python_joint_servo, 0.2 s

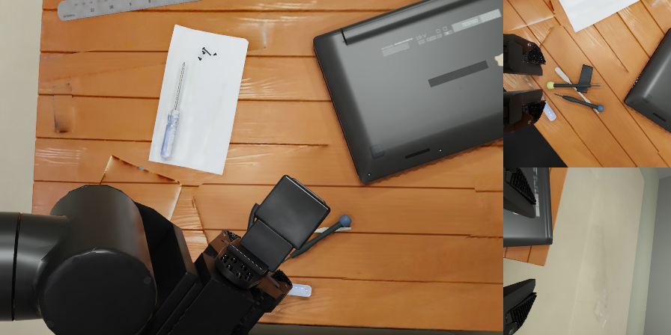R joints 7 -13 -17 -117 3 47 34, 493 -345 183, 81 20 -56, 25 -97 3, 82. L joints -68 36 -111 -115 116 29 59, 250 50 77, 14 -10 -98, -61 -79 0, 20. Camera 284 -1 836, 10 7 -99, 2 -100 -7
right.servo_j([0.130, -0.233, -0.289, -2.036, 0.047, 0.812, 0.590])
right.gripper.move(0.082)
left.servo_j([-1.182, 0.628, -1.930, -2.008, 2.028, 0.514, 1.032])
left.gripper.move(0.020)

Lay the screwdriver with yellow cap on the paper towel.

left.servo_j([-1.173, 0.624, -1.933, -2.021, 2.024, 0.507, 1.042])
